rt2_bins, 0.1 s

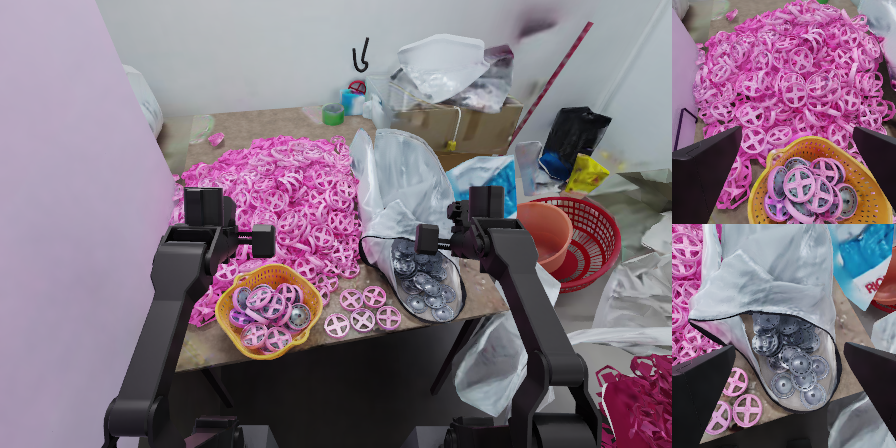R 376 -233 258, 68 2 -74, -5 -100 -7, 86. L 348 231 302, 78 1 -63, 1 -100 -1, 86. Camera -124 31 836, 69 -1 -72, 0 -100 2

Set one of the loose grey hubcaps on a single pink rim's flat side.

0 135 125 106 137 148 118 0 128 128 128 128 128 128 0
